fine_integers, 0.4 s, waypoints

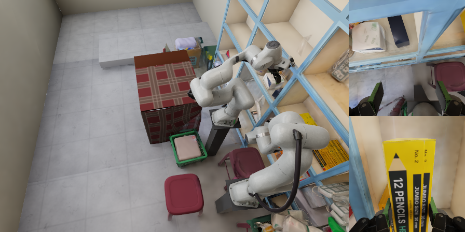R 333 38 111, 100 8 4, -3 -1 100, 60. L 246 369 291, 48 4 -88, 0 -100 -4, 88. Camera -555 -489 1264, 5 53 -85, 100 -9 0
33254,3775,11073,11499,12394,12961,6023,24635,36891,29074,-30045,163,-7696,8753

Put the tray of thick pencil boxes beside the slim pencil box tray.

42284,5400,10774,11974,12847,12380,2097,24634,36891,29076,-30045,163,-7697,8760
